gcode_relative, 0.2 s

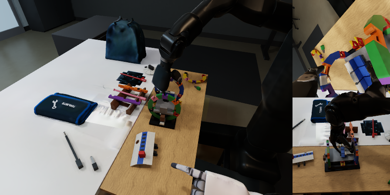R 415 14 128, -34 -58 -74, 45 59 -67, 76, tips 8 75 178, 8 170 188, -6 89 119, -24 94 123, -44 99 121. L 299 365 148, 79 -36 -49, 60 39 69, 79, tips -15 82 177, -13 180 178, 3 103 116, 23 104 115, 41 111 118. Camera 312 608 570, 28 -72 -63, -93 -36 0

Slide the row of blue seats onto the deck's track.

T1 G91 G1 X0.1 Y-4.2 Z-0.2 A0.0 B0.0 C0.0 S80.7
T2 G91 G1 X0.0 Y0.0 Z0.0 A0.0 B0.0 C0.0 S82.1
